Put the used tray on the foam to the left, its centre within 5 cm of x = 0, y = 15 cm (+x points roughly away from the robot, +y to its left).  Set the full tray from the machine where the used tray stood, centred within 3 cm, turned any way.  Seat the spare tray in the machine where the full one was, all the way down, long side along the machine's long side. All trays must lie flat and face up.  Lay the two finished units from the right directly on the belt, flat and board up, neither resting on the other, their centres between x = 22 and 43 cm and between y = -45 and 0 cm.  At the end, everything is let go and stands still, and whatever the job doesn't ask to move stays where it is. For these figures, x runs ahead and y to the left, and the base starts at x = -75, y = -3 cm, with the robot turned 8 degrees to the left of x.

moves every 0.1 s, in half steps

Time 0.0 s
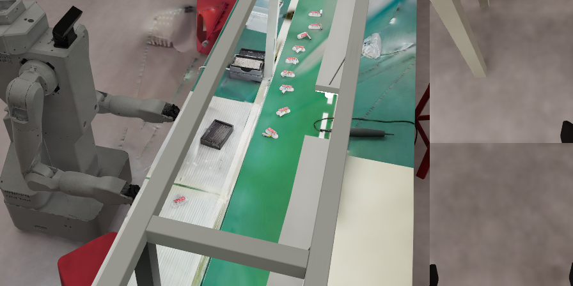C543 R456968612571565472477484404089e313932656 L496961746578561485472512405089e347932779 E500529

R488484509500496500460 L486488508499498504460 B500500498
R474474521501492504460 L467474515500496508460
R463458526501488504460 L457460517498494509460
R456458528499488504478 L453462518499492511477
R458462529499488504494 L456470515499494511493
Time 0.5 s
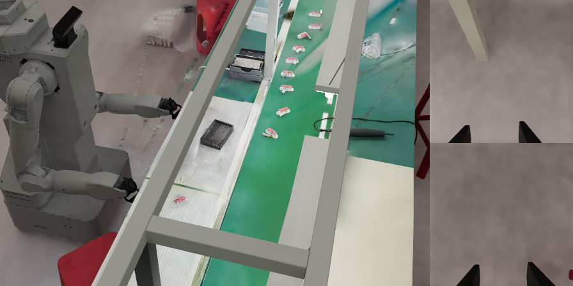C543 R450957615572566477484483403032e306931653 L488955750573567488476509403032e344932780 E500529

R459462531501488504500 L458468515499494511500
R459458531501486504500 L454468520498494509500
R472474520501492504500 L471476514500496506500
R475482517501494504500 L469478523502498508500e541460690
R469474525501490504500 L458468538505494513500e545448699
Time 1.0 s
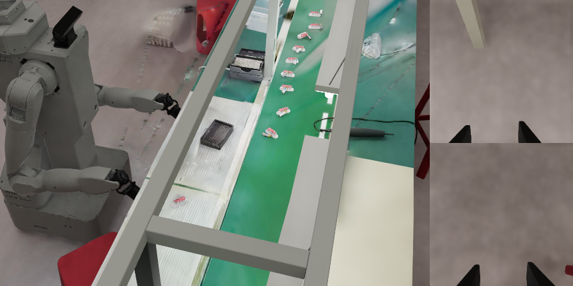C543 R443948620572567483492483402032e298929647 L482950751569571488480504402032e344930793 E500529

R459456533501486504500 L444458539504492515500e541440690
R459458527501488504500 L437456537503492518500e535438669
R456448530500482500500 L421446539502492522500e531432661
R471466522500488506500 L437458535503494518500e529438635
R465448524499484511500e482384248 L433448536503494518500e518444611
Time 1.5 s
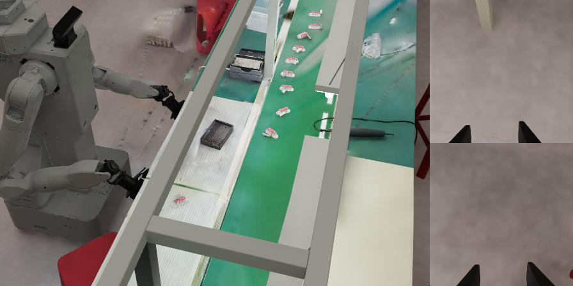C543 R436936627574567492503485401032e290923634 L473942757562578492485501401032e348922817 E500529

R463420534498474515500e499338232 L428428535503492520500e499440577
R456382538498464515500e511294224 L430410535499496513500e472430553
R460392535498466515500e513284253 L459434519502496508500
R461376539496458517500e527262253 L473432509499502502500
R463410532496464517500e527272284 L482454503499500504500
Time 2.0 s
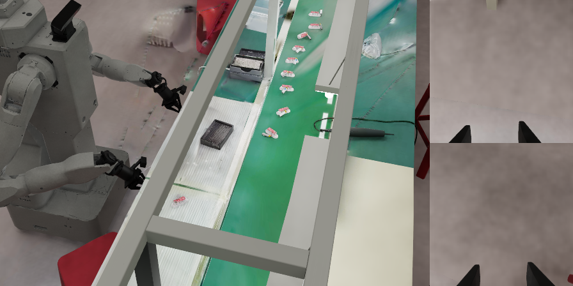C543 R434922631572569500514485402032e290903610 L462928762556582492488498401032e346909827 E500529

R464442528498470515500e525288316 L492464500504496507500
R466424527498462517500e536276319 L490440509501498502500
R472448518498470515500e533294349 L486450504499498504500
R477466508497476511500e531318380 L489466499504496507500
R480442511497470511500e539314387 L494440502502500499500
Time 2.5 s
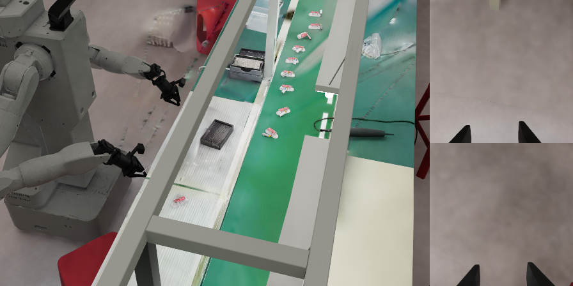C543 R431909638568573512531486406032e295874589 L461919764554584493490499401032e344897826 E500529

R484456502496476509500e532342417 L493448498501500502500
R492470494498486507500e525374446 L495462495503498505500
R499440496498480507500e529378453 L498436501500500500500
R502446499499486504500 L496446501503498503500
R506416509499480502500 L496420499499502498500
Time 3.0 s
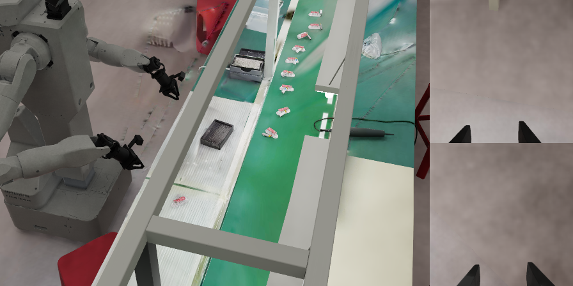C543 R428899641560576523548489413032e300848577 L460908763553584493490499401032e343885826 E500529

R505440503498488501500 L496438501500500500500
R502468501e514426490 L496466499503498505500
R501444504499486502500e522408480 L496440501502500501500
R492456508500484508500 L496446501503498505500
R512410499498482501500 L496420499499502498500
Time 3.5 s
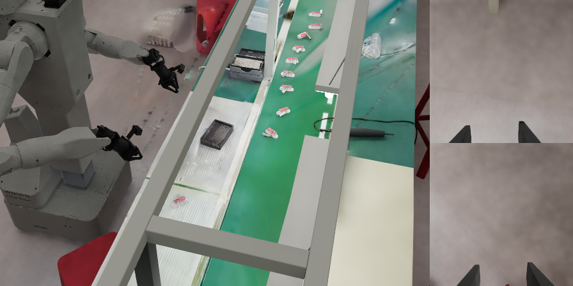C543 R427889644554578531559491420032e304832574 L460897763552585493490498401032e343872826 E500529

R511434501498488499500 L496436501502500499500
R502470501 L496464501505498505500
R500444508499486504500 L496440501501500502500
R493456512502486508500e517426494 L496446499502498506500
R505418511501480504500e528414487 L496418501499502498500
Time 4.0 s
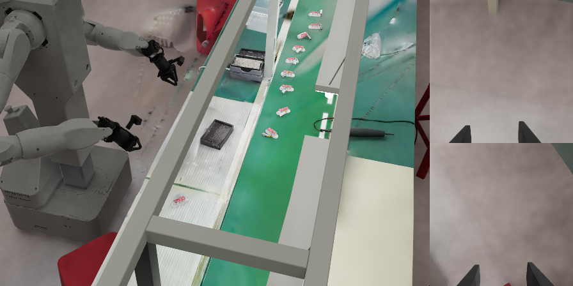C543 R426878648546580539570495428032e308818573 L460886763551586493489498401032e343860826 E500529

R514432498499488498500 L499438502502500499500
R512460491 L498464501505498505500
R502446501499486502500 L496438501501500502500
R486462516502484508500 L496446499503498505500
R520426511501482504500 L496418501499502498500
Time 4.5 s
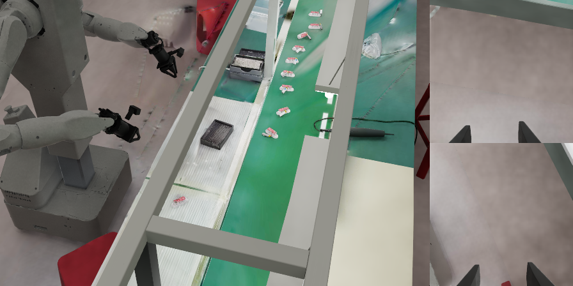C543 R426867649539581544578496438032e312805572 L460874763550586493489498401032e344847826 E500529

R529438501498488501500 L499436502502500499500
R520462499 L496466501505498505500
R524446504501486502500 L499438502502500499500
R507462511502486506500 L496446499502498506500
R532456504502490501500 L496434499500500500500
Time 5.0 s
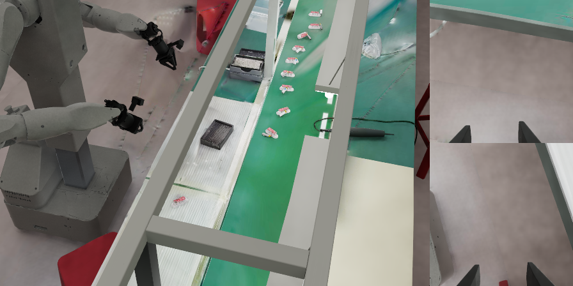C543 R430857651532582548584498447032e318795574 L459863763550587493489499401032e344835826 E500529

R534468495 L496450499503498503500
R531474498500496500500 L496442499503498505500
R533470502501492502500 L499428504500500500500
R522478505501492504500 L498444501503498503500
R520480499 L496470499505498505500
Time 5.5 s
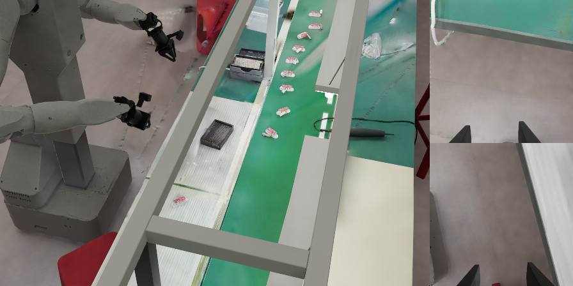C543 R437852651529582550587498451032e325788577 L459852764549587494489499401032e344822826 E500529

R522482496500498500500 L498452501
R528486495501496502500 L499430502
R538480496501494502500 L499414504498502499500
R530478503 L499436502502500501500
R515484502 L499468504
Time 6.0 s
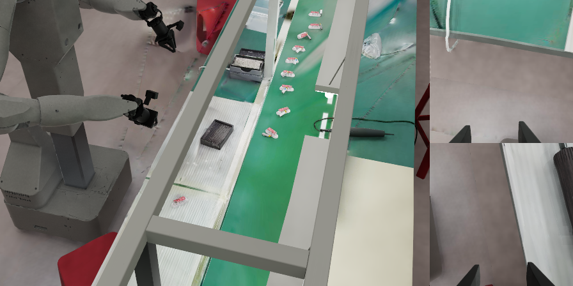C543 R444849650528582551589498454032e331781581 L460840764548587494489499401032e345809828 E500529

R522486498501496502500 L516466514502506499500
R538488494501494504500 L529462525501510498500
R538490494 L530464529503510495500e555430585
R540482502501496498500 L534476537506508492500e553422585
R531488500500494500500 L528490530503510495500e548422581
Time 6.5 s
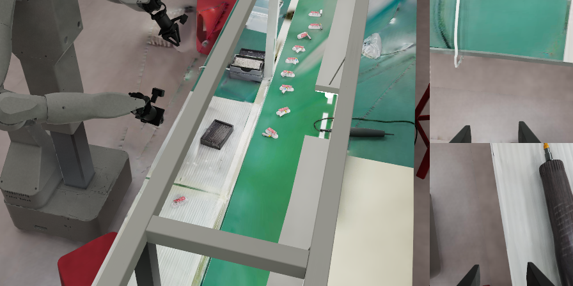C543 R450846649524582552590500457032e337780583 L465835767549586489482498402032e353798840 E500529

R530492496 L529496532503510495500e540426568
R522496498500496500500 L524494529503506495500
R508502500 L518494522503504495500
R502506499 L512498513501504498500e531440541
R498506499 L511500512501504498500e539430548
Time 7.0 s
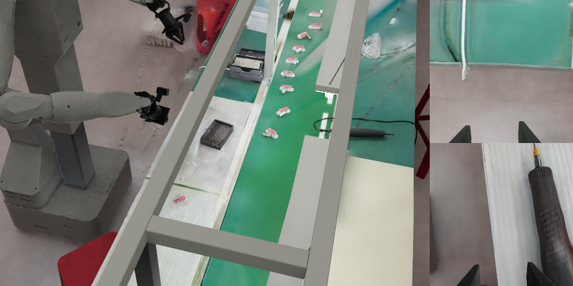C543 R454845649524582552591500459032e341780584 L468836770550585486476498403032e360787850 E500529

R498506499 L516494521503506497500e542424549
R498504499 L526484528505504495500
R498504501 L520490520503504495500
R498504499 L508498508e520460520
R498504499 L501502504e517466516
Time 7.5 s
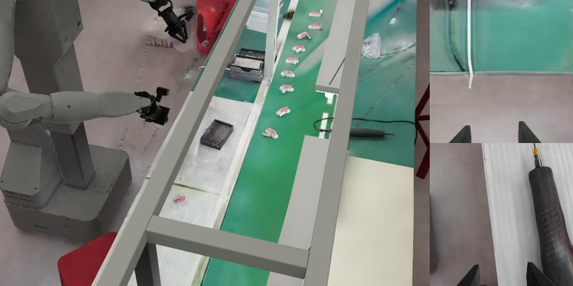C543 R454845649523582552591500459032e341780584 L471835773551585485473499404032e366777857 E500529

R498506499 L503496510
R498504501 L511486510
R498504501 L501496502
R498504499
R498504499
R498504499
R498506499
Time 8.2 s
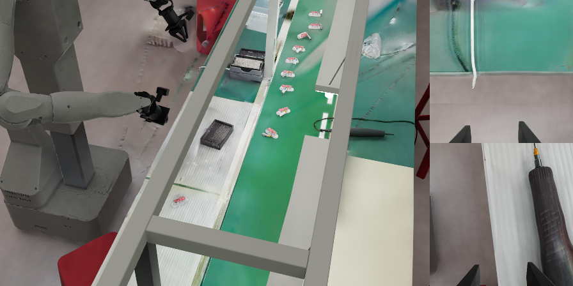C543 R454845649523582552591500459032e341780584 L473834774552584485473500404032e368775858 E500529

R498506499
hold
hold
hold
hold
hold
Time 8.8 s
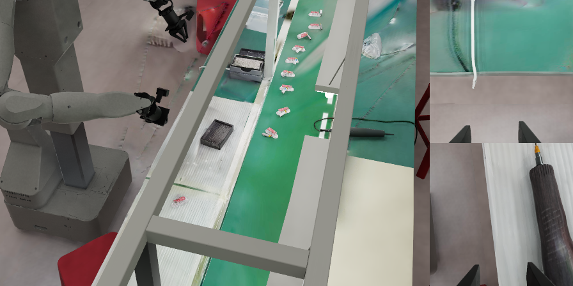C543 R454846648523582552591500459032e341780584 L473834774552584485473500404032e368775858 E500532

E500645
E500645
E500600
E500526
hold
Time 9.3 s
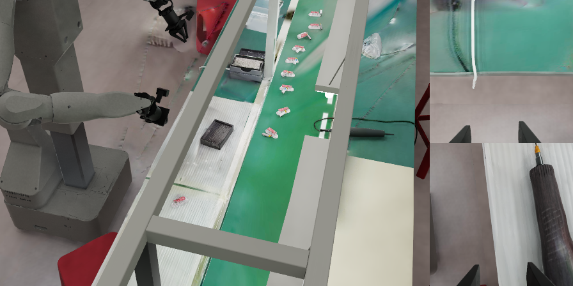C543 R454846648523582552591500459032e341780584 L473834774552584485473500404032e368775858 E500558

hold
B505501500
B510501500
B514502500
R501496502 B518503500
B519503500
R502496499 B519503500
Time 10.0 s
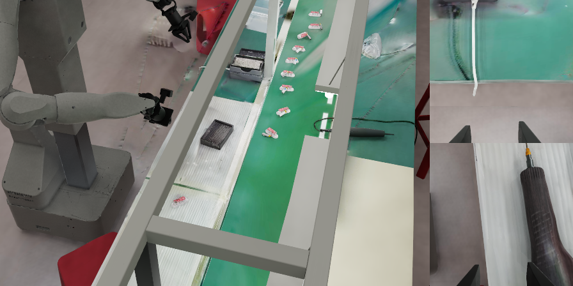C543 R458846648523582552591500459032e345780583 L477834773552584485473500404032e372775857 E500558

B519503500
B519503500
B519504500
B520504500
B520504500
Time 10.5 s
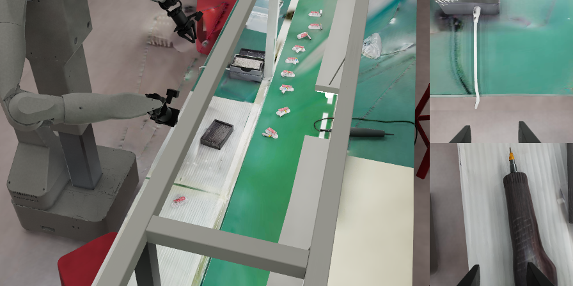C543 R464846647523582552591500459032e351780583 L483834773552584485473500404032e378775856 E500558

B520504500
B520503500
B519503500
B519503500
B519503500
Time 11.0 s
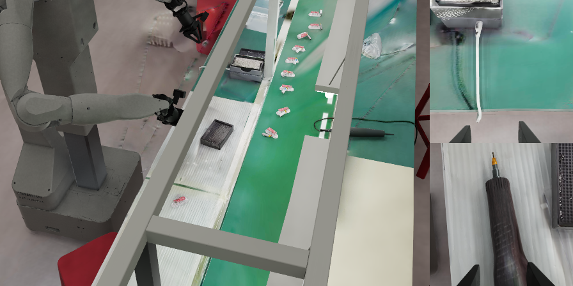C543 R470846646523582552591500459032e358780582 L489834772552584485473500404032e384775856 E500558

B519504500
B519504500
B520504500
B520503500
B520503500
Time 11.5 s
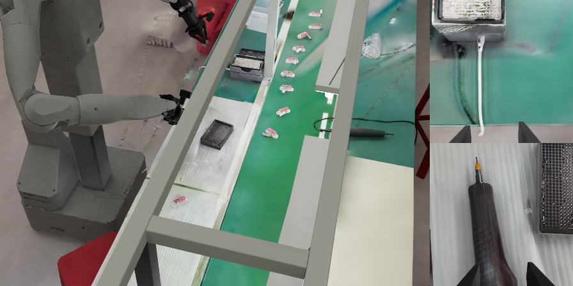C543 R477846646523582552591500459032e364780581 L496834771552584485473500404032e391775855 E500558

B520503500
B519503500
B519504500
B519504500
B519504500
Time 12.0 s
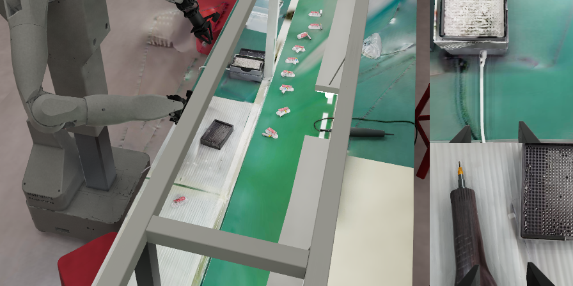C543 R483846645523582552591500459032e370780580 L502834770552584485473500404032e397775854 E500558

B520503500
B520503500
B520503500
B520503500
B519504500
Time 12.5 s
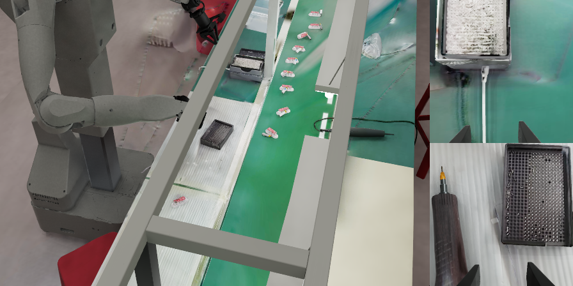C543 R489846644523582552591500459032e376780579 L508834770552584485473500404032e403775853 E500558

B519504500
B519504500
B519503500
B520503500
B520503500
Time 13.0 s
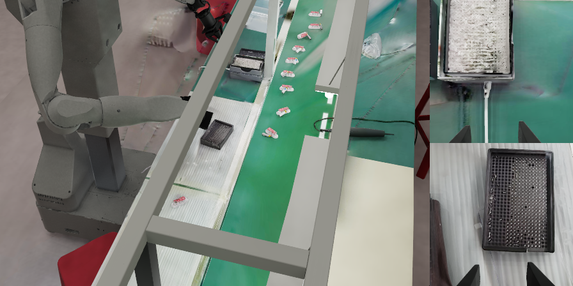C543 R495846643523582552591500459032e382780579 L514834769552584485473500404032e409775853 E500558

B520503500
B519504500
B519504500
B519504500
B519503500
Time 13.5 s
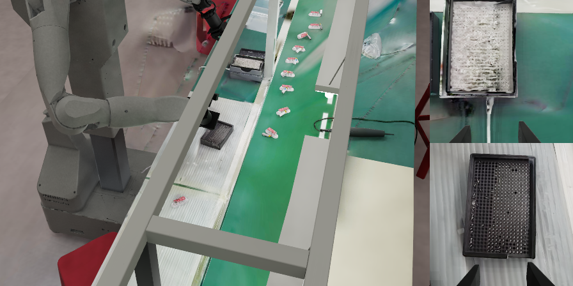C543 R501846643523582552591500459032e389780578 L521834768552584485473500404032e415775852 E500558

B520503500
B520503500
B515503500
B510502500
B505502500
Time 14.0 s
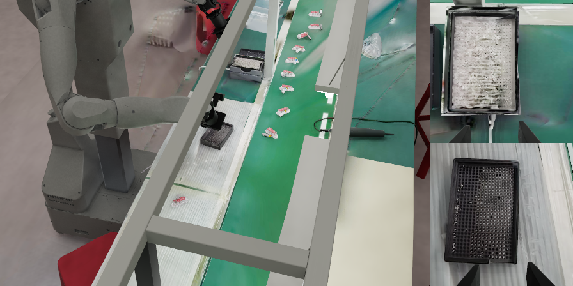C543 R507846642523582552591500459032e394780577 L526834767552584485473500404032e421775851 E500558

hold
hold
hold
R507512511 L514512492
R518526520500502500500 L527526483499500498500
R525536533 L539536473
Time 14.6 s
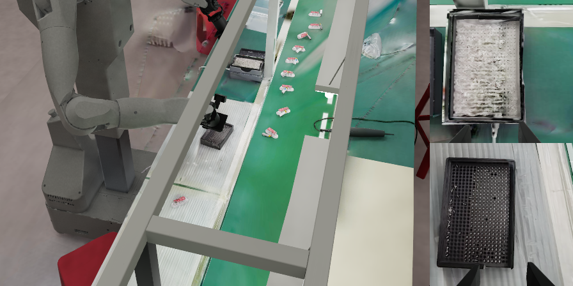C543 R509849643523582552591501458032e396782580 L529838767553584487473502404032e422778849 E500558

R527540540502502499500 L540536465495500497500e532532465
R529540540502504499500 L542536464e537526466
R528540536 L548530469497498497500
R526540535 L554526476498498494500
R523536533500502500500 L538530470
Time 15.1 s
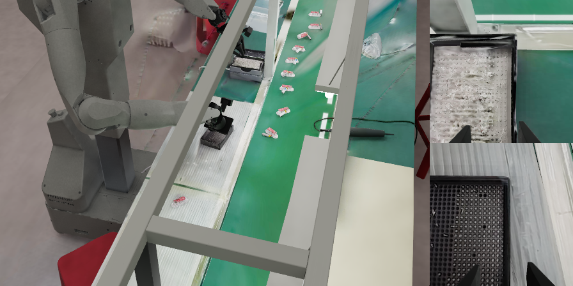C543 R515860651524582552590501456032e402788588 L539848760555582486473502404032e429785840 E500558

R521522524 L520528472
R512518515 L512526484e517504487
R508518508 L508524490498498499500e515496494
R507518504 L511516495
R505516503 L513510501
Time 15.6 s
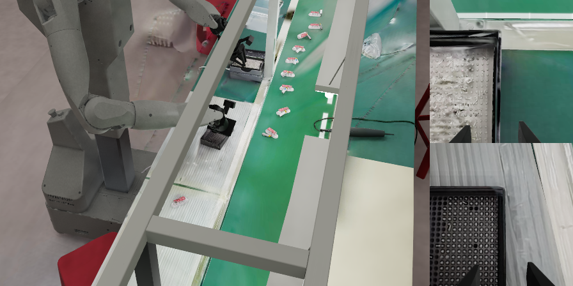C543 R518866654525582551590501456032e405791592 L540855757555582485474501404032e431788837 E500558

R505514503 L508510498
R502508508 L503506495
R499502504 L500510492
L497514490
L500514494
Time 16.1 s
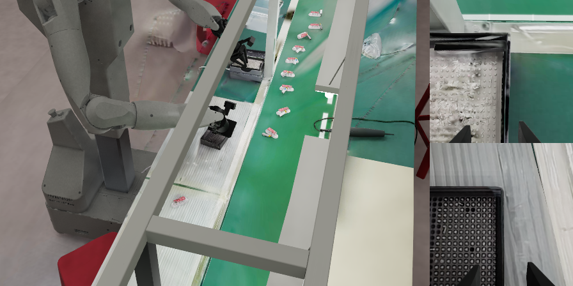C543 R518867655525582551590501456032e406792593 L541858758555582486474501403032e432789836 E500558

L500508494e506496500
L500502494e507494502
L503496497
L502496499
L502496501
L502496499
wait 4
R500506500
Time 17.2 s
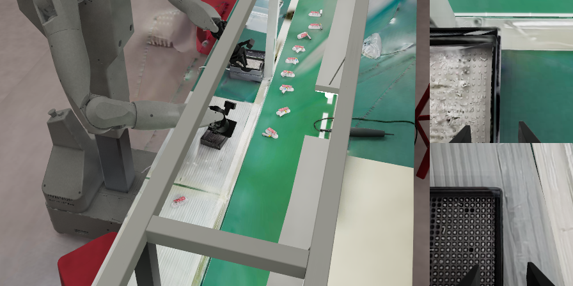C543 R518867655525582552590500456032e406792593 L541859756555582485473500404032e432789835 E500558

R499512498
R499516496
R498514499
R499514502
R501514502
